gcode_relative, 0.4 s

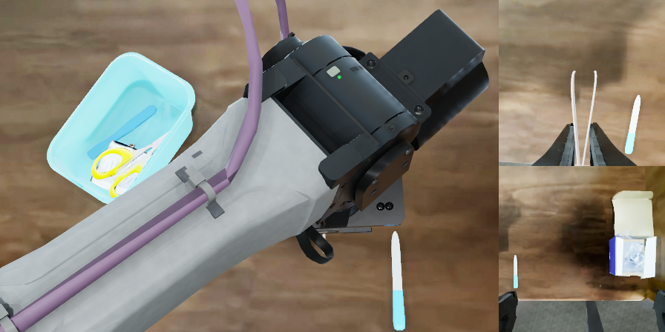R 275 -260 309, 46 -2 -89, -1 -100 2, 90. L 311 -12 93, 11 3 -99, 5 -100 -2, 9. Camera 148 -2 700, 30 8 -95, 2 -100 -8

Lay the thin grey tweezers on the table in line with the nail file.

T2 G91 G1 X-20.8 Y-38.9 Z-11.9 A-0.9 B-2.0 C-1.5 S4.3
